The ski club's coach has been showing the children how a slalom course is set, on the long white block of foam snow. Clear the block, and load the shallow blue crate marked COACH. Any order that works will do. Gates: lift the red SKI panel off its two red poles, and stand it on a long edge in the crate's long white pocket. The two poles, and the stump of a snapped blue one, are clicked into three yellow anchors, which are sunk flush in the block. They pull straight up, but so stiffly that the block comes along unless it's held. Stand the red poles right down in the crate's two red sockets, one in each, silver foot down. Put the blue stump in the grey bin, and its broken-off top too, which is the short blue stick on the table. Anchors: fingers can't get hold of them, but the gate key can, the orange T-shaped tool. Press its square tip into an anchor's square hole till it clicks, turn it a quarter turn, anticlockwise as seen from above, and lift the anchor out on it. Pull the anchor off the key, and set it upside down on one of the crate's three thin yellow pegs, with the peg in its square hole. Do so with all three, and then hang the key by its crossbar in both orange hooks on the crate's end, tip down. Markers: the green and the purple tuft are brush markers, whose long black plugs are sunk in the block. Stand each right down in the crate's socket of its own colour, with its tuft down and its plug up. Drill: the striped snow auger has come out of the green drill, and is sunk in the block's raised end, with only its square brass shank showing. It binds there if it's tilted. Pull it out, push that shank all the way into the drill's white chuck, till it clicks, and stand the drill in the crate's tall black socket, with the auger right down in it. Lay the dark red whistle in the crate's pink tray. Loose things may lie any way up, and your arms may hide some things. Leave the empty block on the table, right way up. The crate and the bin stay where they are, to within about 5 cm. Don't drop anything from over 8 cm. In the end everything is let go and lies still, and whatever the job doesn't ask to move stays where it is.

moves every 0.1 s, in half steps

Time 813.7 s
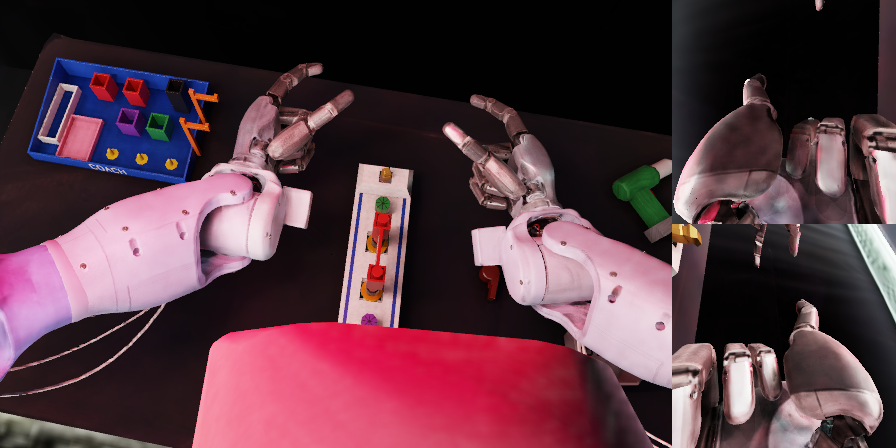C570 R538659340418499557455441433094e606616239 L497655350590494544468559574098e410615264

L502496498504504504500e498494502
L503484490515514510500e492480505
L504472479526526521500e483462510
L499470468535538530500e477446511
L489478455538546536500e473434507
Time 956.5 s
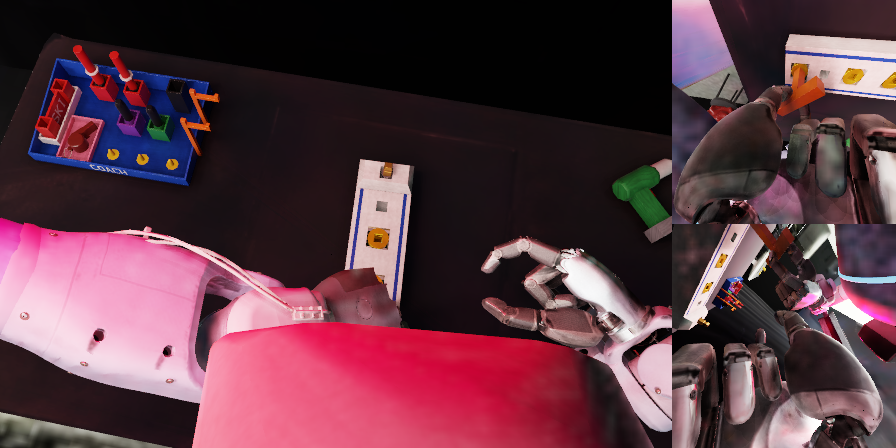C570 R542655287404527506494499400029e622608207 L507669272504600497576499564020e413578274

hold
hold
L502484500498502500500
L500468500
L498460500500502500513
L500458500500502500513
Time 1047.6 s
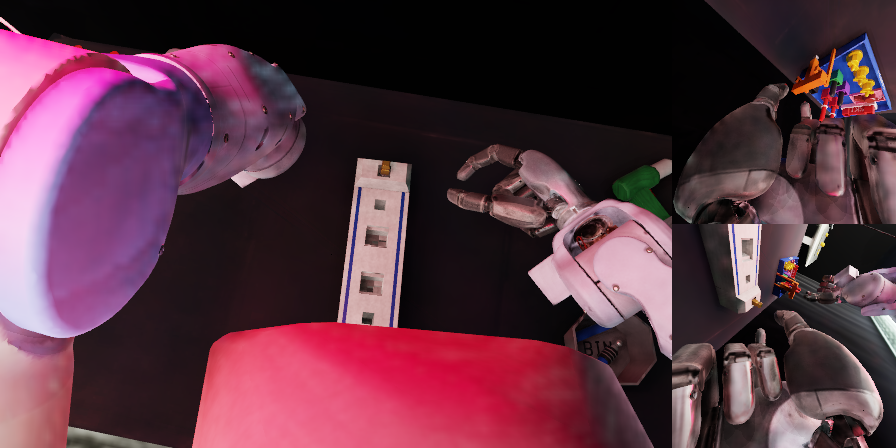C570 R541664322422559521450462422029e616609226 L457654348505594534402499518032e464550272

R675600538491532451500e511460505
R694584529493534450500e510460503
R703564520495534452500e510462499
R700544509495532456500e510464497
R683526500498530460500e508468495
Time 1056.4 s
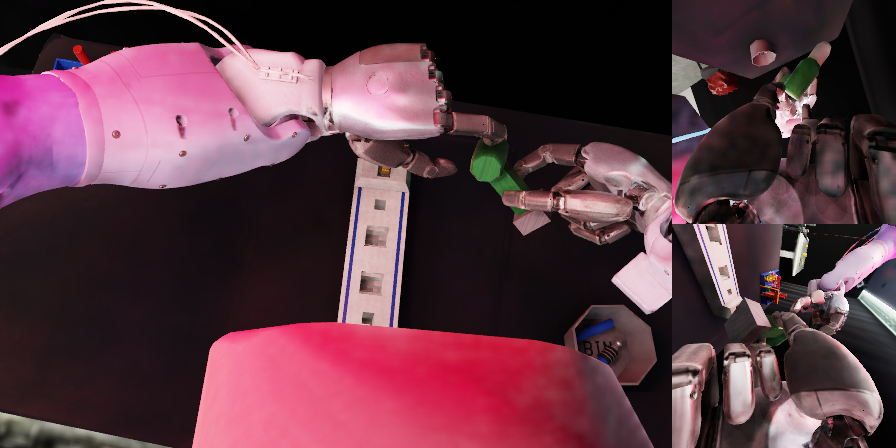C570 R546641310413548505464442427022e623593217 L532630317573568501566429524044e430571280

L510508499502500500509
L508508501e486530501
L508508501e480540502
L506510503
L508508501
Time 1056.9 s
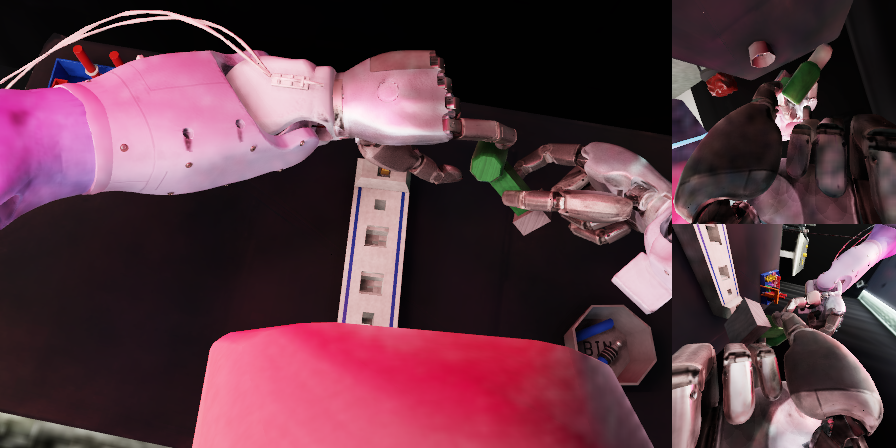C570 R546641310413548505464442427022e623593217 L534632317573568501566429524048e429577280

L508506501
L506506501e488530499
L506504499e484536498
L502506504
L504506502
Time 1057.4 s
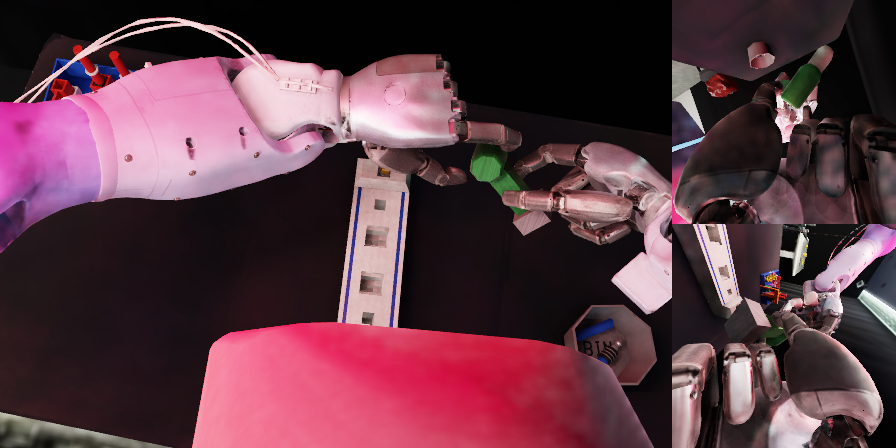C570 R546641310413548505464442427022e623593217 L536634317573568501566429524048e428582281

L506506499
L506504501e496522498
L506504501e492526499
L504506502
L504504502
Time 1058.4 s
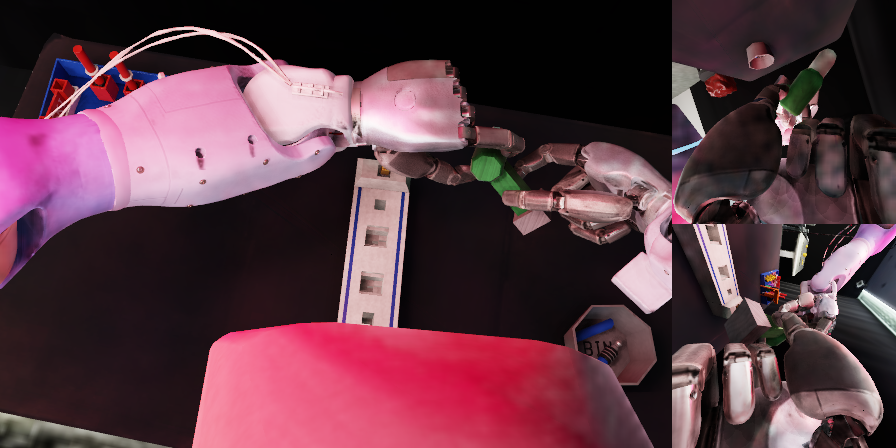C570 R546641311413548505464442427022e623593217 L538636317573568500566429524031e428588281

L500500500500500500472
L500500500500500500472
L500500500500500500472
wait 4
R500500498500500500514
R500500498500500500514
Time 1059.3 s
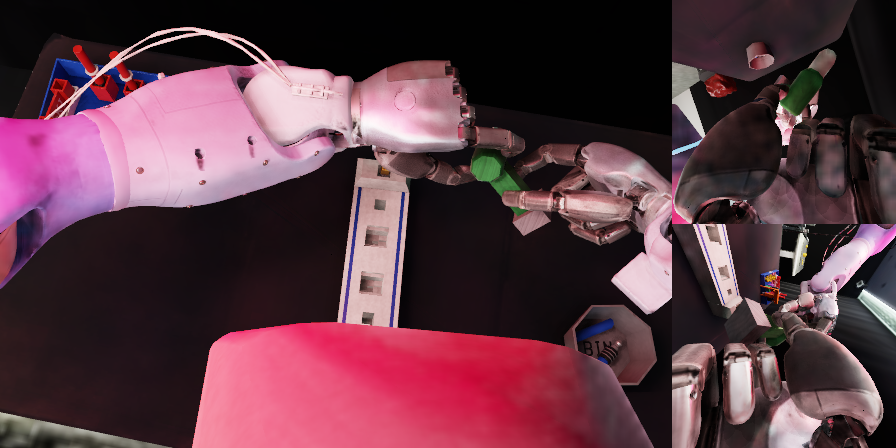C570 R546641310413548505464442427025e623593217 L538636317573568500566429524031e428588281

R500500500500500500514
hold
hold
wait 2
R517480506500500500506
R532460513500500500506
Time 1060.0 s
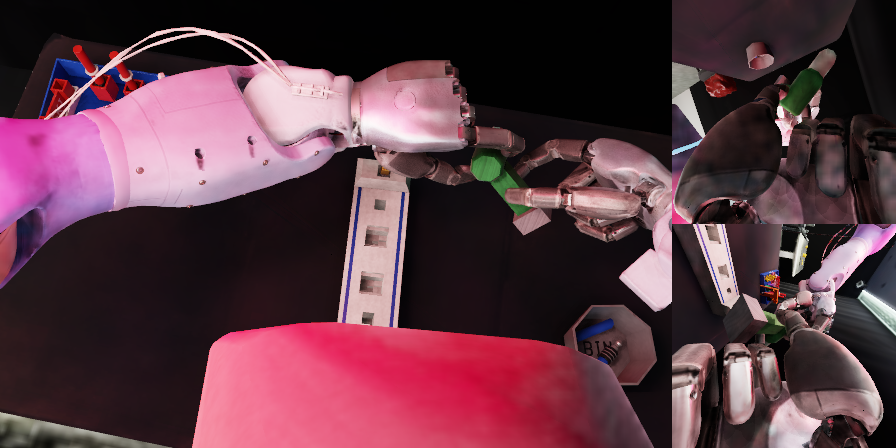C570 R548638311413548504464442427034e624592216 L538636317573568500566429524031e428588281

R538452516
R538452516
R523472510
R506494501
hold
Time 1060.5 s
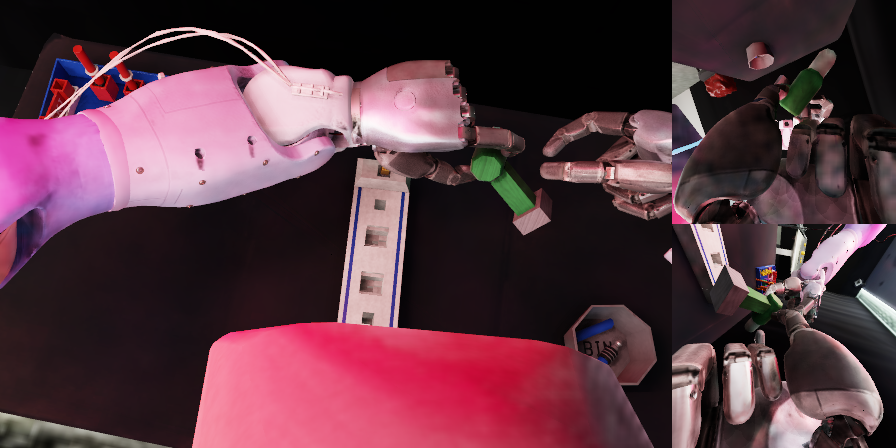C570 R554631314413548505464443426036e624590215 L538636317573568500566429524031e427588280

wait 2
L497500508494492499490e496502498
L489500529473474495490e483510494
L472508555447452492490e469522489
L451526570429436492490e456528483
L431548570419430495490e449530477
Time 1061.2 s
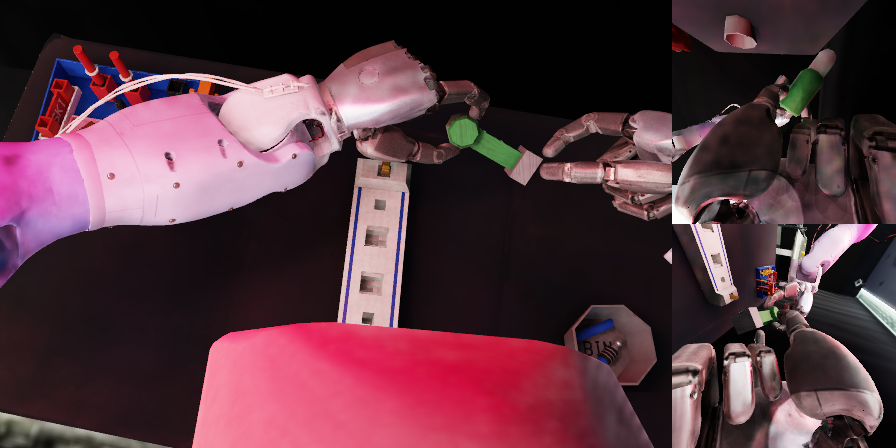C570 R554631314413548505464442426036e624590214 L530640329576565501542448574031e421592278

L419568555417434499490e451530473
L419576533424444500490e455526475
L433566511438458503490e465518478
L458542501462476502490e478510486
L484516500486492500490e491504495
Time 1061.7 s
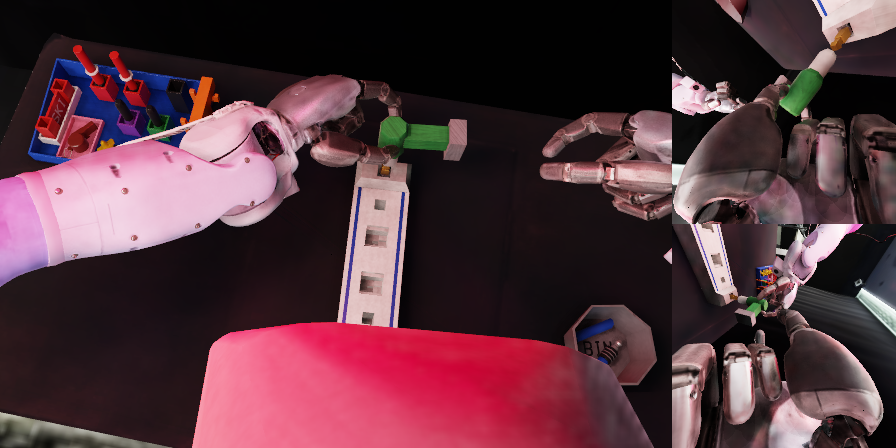C570 R554631314413548505464442426036e624590214 L515655335576565496508497600031e412597273

L496502500
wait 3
L502502500
L500506500
L500508500
L500506500
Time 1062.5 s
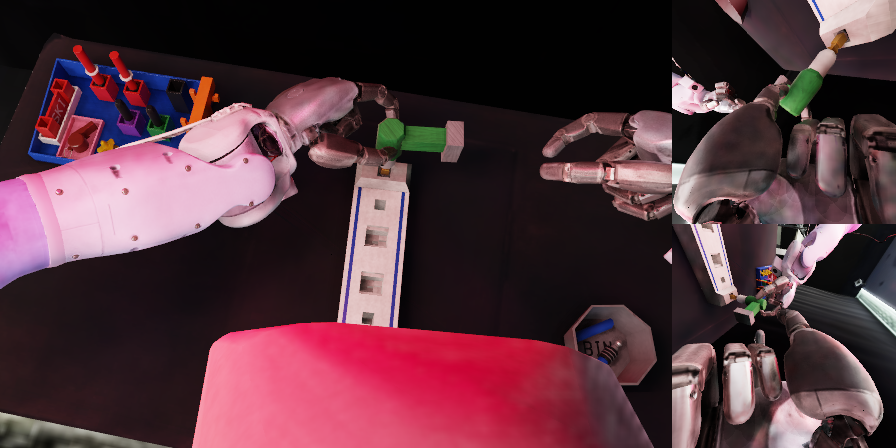C570 R554631314413548505464442426036e624590214 L514656335576564495507498600031e412598272

L502506500
L500508500
L500508500
L500508500
L502508500
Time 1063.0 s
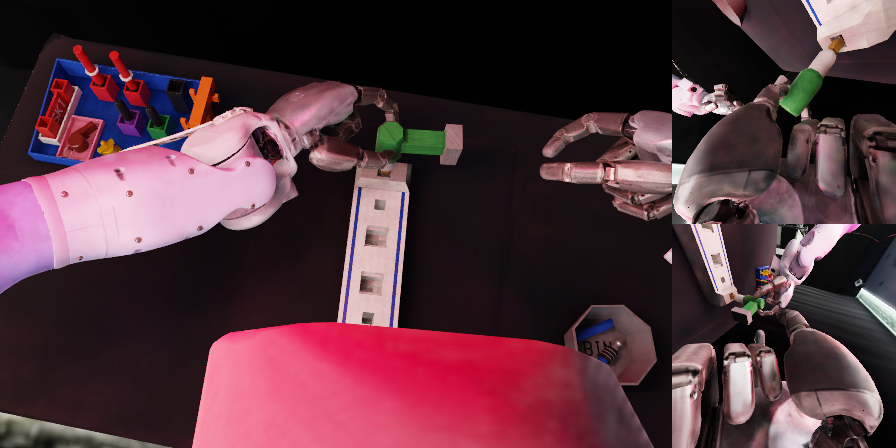C570 R554631314413548505464442426036e624590214 L514658335576564495507498600031e412599273

L500508500
L500506500
L500506500
L502508500
L500508500
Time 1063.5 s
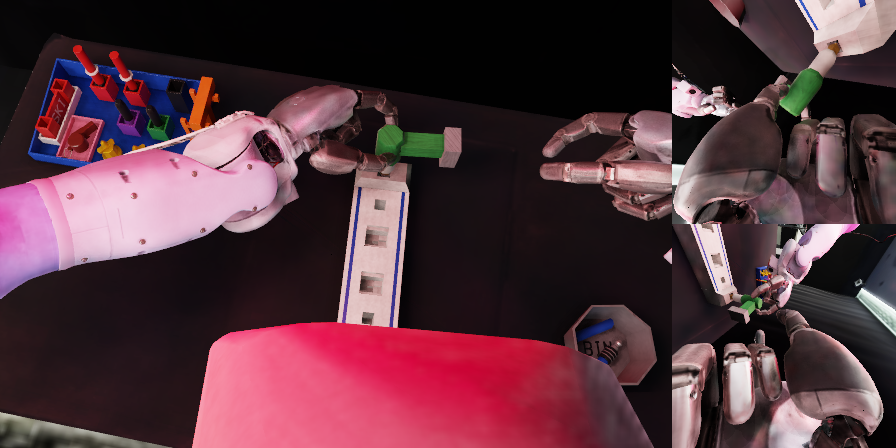C570 R554631314413548505464442426036e624590214 L514660335576564495507498600031e413600273

L500508500
L500508500
L502508500
L500508500
L500508500
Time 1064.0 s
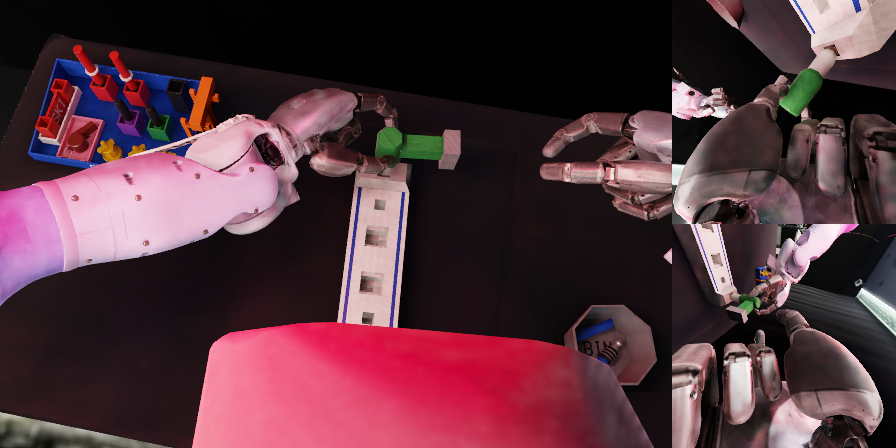C570 R554631314413548505464442426036e624590214 L514662335576564496507498600031e414601273

L500506500
L500504500
L500504500
L500504500
L500504500
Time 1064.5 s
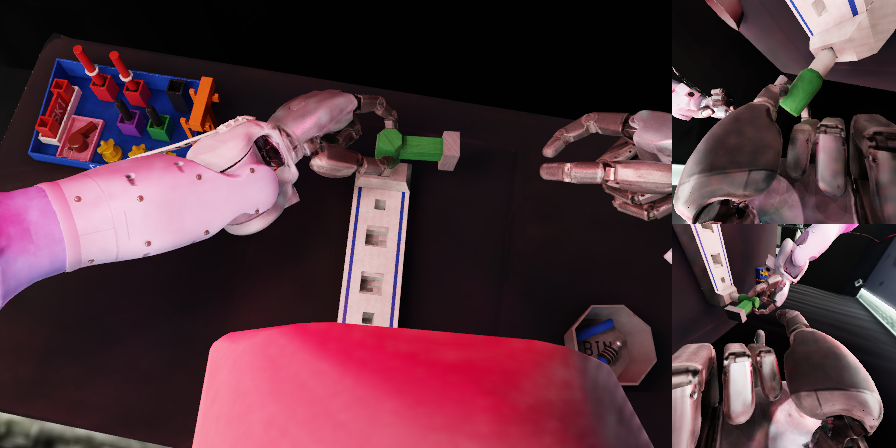C570 R554631314413548505464442427036e624590214 L514662335577564496508498600031e414601273

L500506498
L500506498
L500500500
hold
hold
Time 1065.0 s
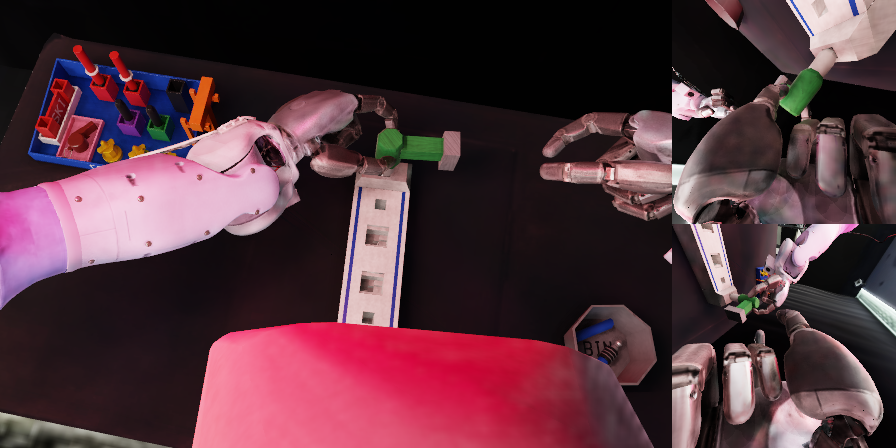C570 R554631314413548505464442427036e624590214 L514662335577564496507498600031e414601273

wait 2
L500492500
L500482500
L500460502
L500444502
L498420502
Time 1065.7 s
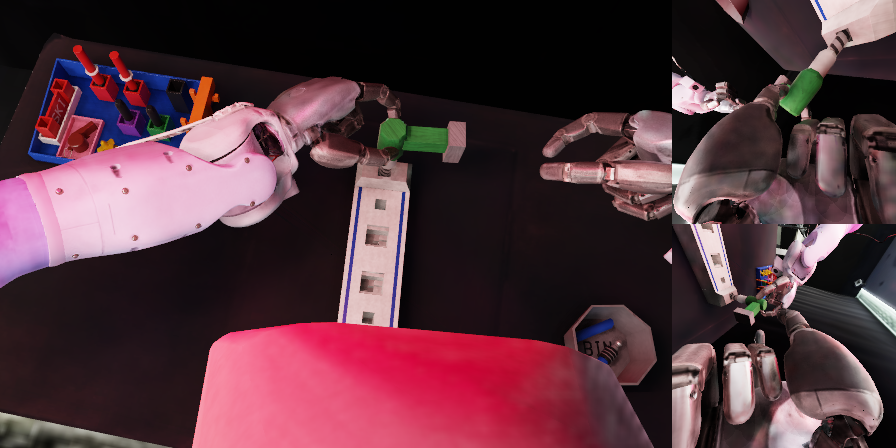C570 R554631314413548505464442427036e624590214 L515653335576565495508499600031e412597272

L498402502
L498438504
L498484502
hold
hold
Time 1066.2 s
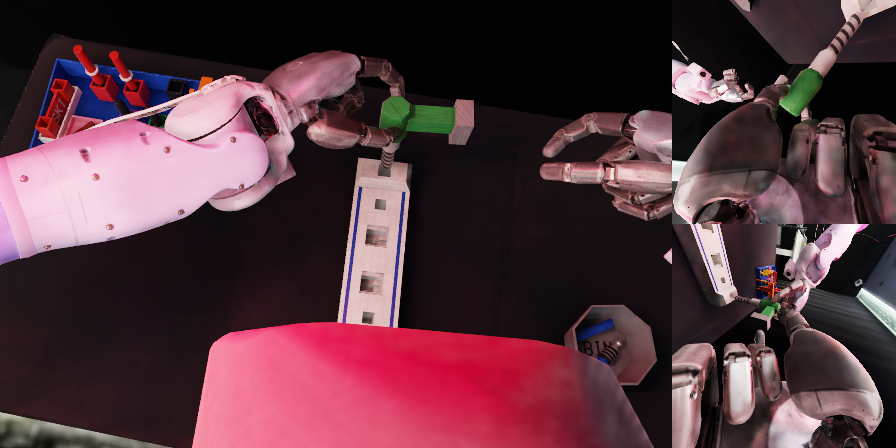C570 R554631314413548505464442427036e624590214 L514643335576565495508498600031e408593271

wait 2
L497496506502498498490e498506498
L483492526502492496490e491516493
L459490549501484494490e484528486
L431492568501476494490e477536476
L402496583499468494490e473542469
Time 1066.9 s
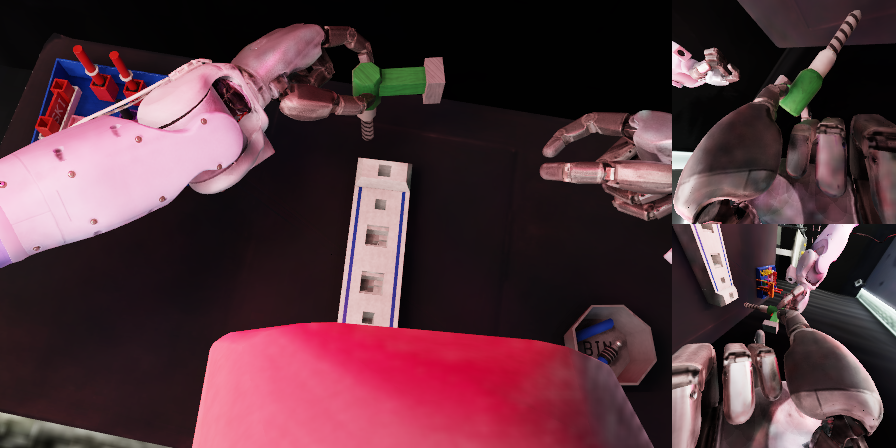C570 R554631314413548505464442427036e624590214 L503641347579561508493497600031e405599267

L371502590499462494490e468544461
L342508587500460498490e465542455
L321516578498458502490e465536453
L314522562496458504490e467528453
L318522546496462504490e471522455
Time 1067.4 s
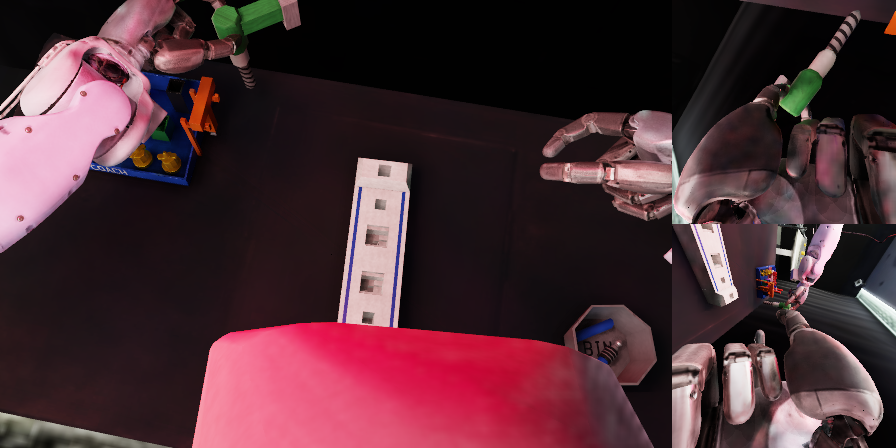C570 R554631314413548505464442427036e624590214 L459644368571561536456497590031e396608256

L338518529497468506490e476516462
L373516516497474506490e481508470
L424510506498484504490e488504483
L472504501e495502492
L496500500
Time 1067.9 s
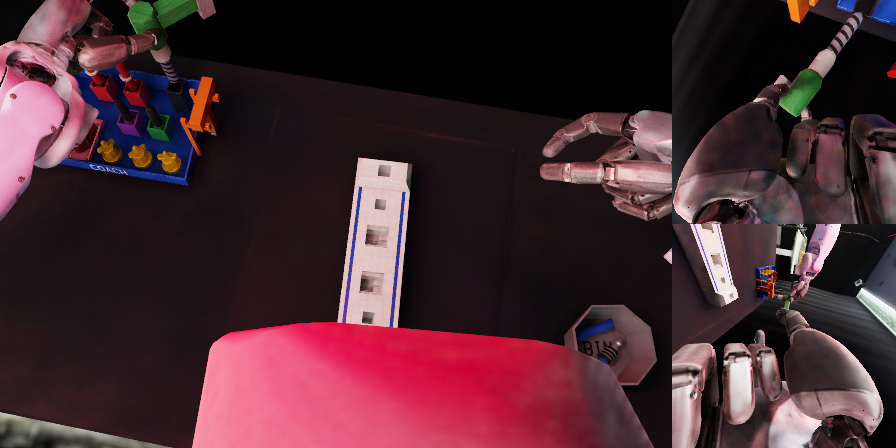C570 R554631314413548505464442427036e624590214 L436646371562564546443497582031e393610250

hold
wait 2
L500502502496500500490
L500506502494498501490
L500506504494498501490
L500506504494498501490
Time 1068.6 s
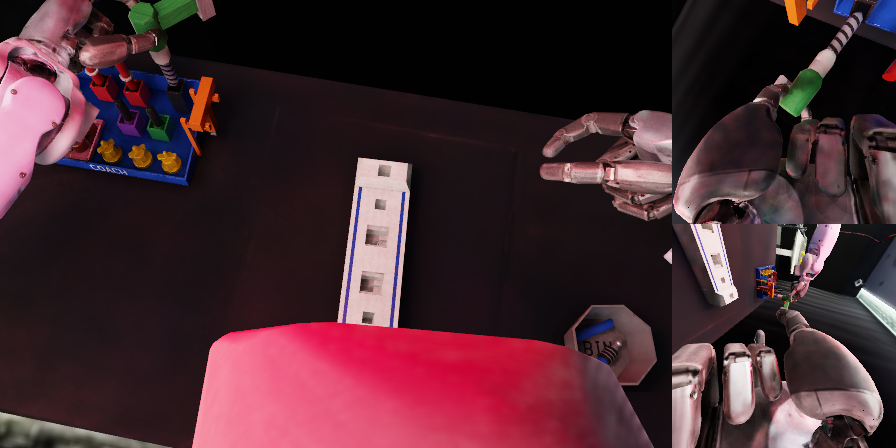C570 R554631314413548505464442427036e624590214 L436647371561566544442499581031e393610251

L500506502
L500508500
L500508500
L502508500
L502506500
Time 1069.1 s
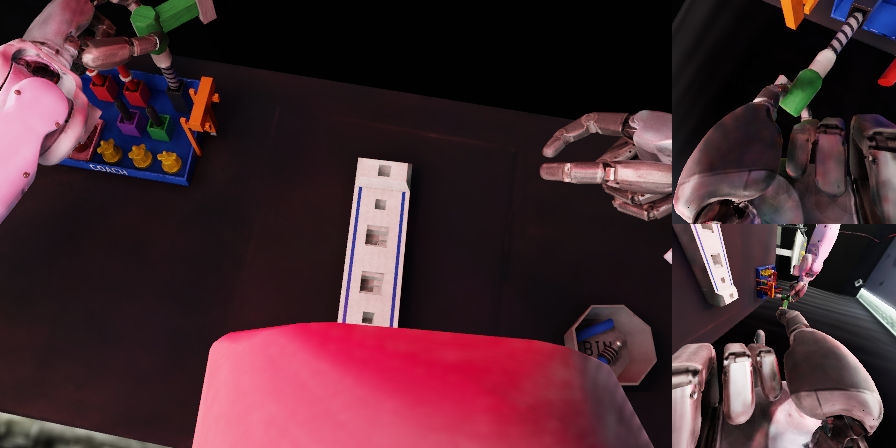C570 R554631314413548505464442427036e624590214 L436649371561566544441500581031e394611251

L500508500
L500508502
L500508500
L500506500
L500508500
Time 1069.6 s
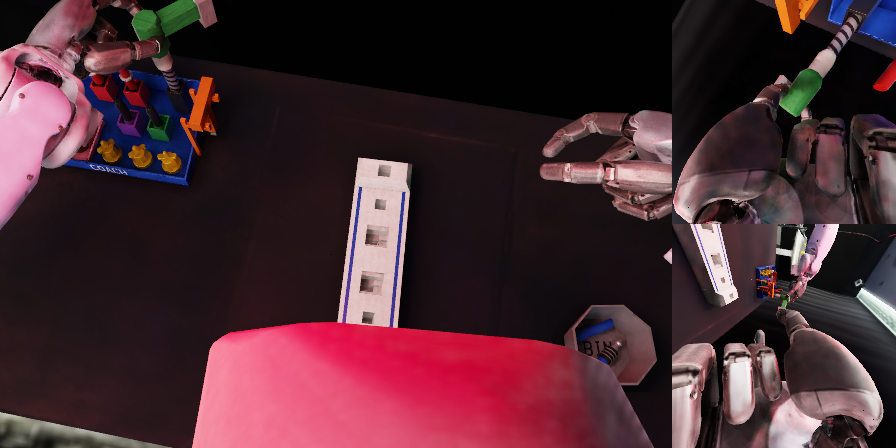C570 R554631314413548505464442427036e624590214 L436651371561566544441500581031e394611252

L502508500
L502508500
L500504502
hold
hold
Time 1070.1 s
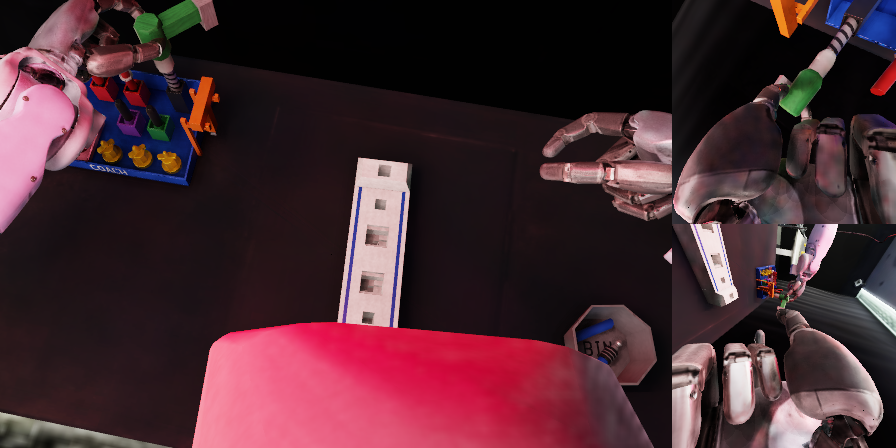C570 R554631314413548505464442427036e624590214 L436652371561566544441500581031e395612252

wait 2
L500512500
L500524500
L500530500
L502528500
L502528500
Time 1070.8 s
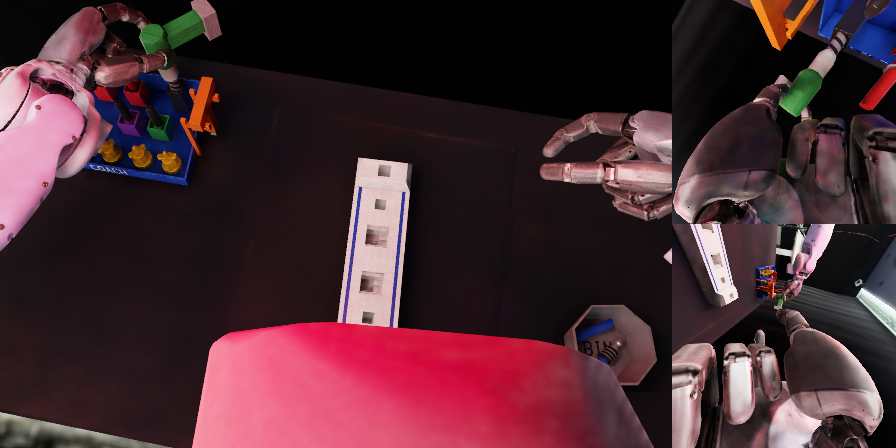C570 R554631314413548505464442427036e624590214 L436658371561566544441500581031e396614252

L500528500
L500520500
L500510500
L500506500
L500506500500500500514
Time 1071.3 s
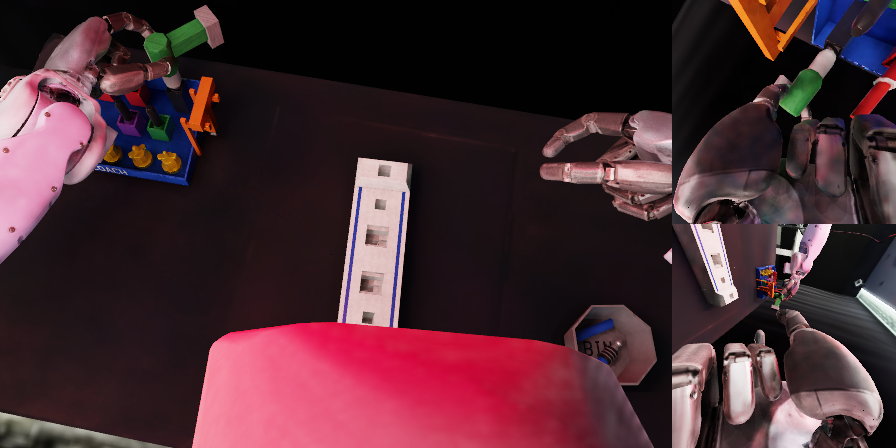C570 R554631314413548505464442427036e624590214 L436662371561566544441500581031e398615253

L500502500500500500512
L500500500500500500512
hold
hold
hold
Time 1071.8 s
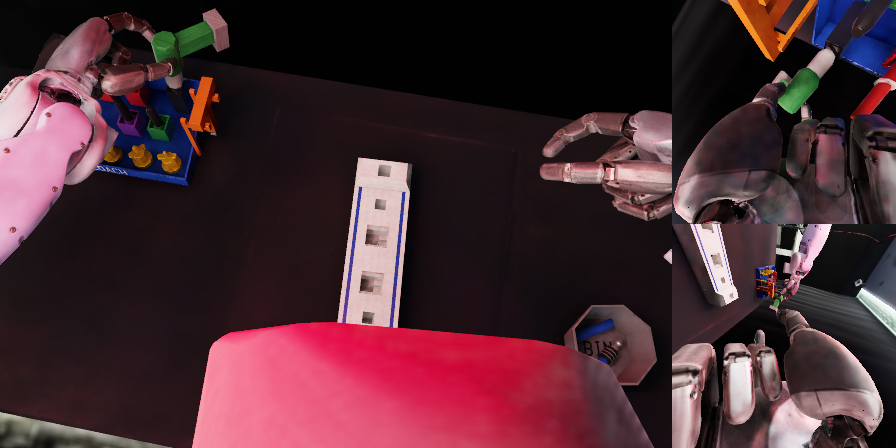C570 R554631314413548505464442427036e624590214 L436662371561566544442500581037e397615253

hold
L498468500
L498436500
L496438500
L498454500
L500438500500498500512
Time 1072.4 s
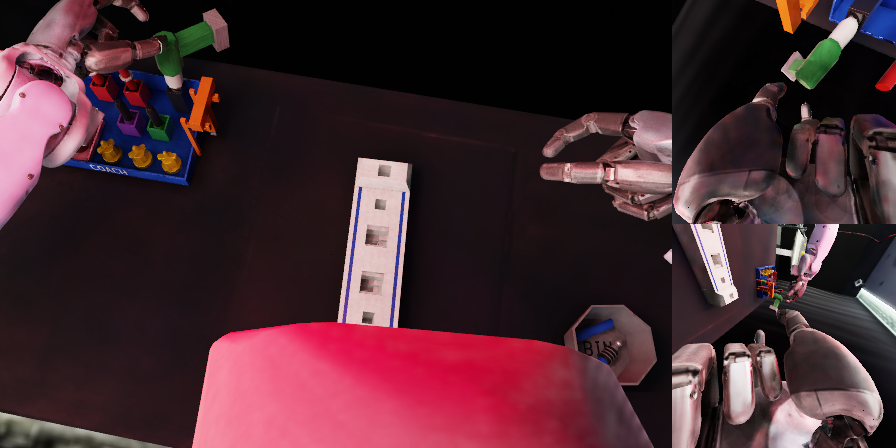C570 R554631314413548505464442427036e624590214 L436649371561566544441500581040e394611252

L500414500500498500512
L498446500500500500507
L498486500
hold
hold
